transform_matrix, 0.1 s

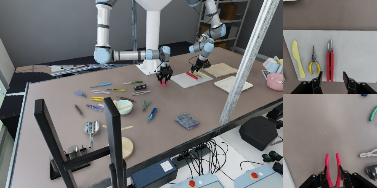R 429 -129 65, 0 -1 -100, -29 -96 1, 38. L 394 266 74, -34 0 -94, 2 -100 0, 61. Camera 1445 -870 789, -74 38 -56, 45 89 0
right matrix: 0.956 -0.292 -0.002 0.429 -0.292 -0.956 -0.005 -0.129 -0.001 0.006 -1.000 0.065; gripper: 0.038
left matrix: 0.940 0.017 -0.340 0.394 0.017 -1.000 -0.002 0.266 -0.340 -0.004 -0.941 0.074; gripper: 0.061

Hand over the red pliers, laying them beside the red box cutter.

right matrix: 0.956 -0.293 -0.002 0.427 -0.293 -0.956 -0.002 -0.127 -0.001 0.003 -1.000 0.076; gripper: 0.001
left matrix: 0.940 0.018 -0.340 0.393 0.018 -1.000 -0.003 0.263 -0.340 -0.003 -0.940 0.085; gripper: 0.060
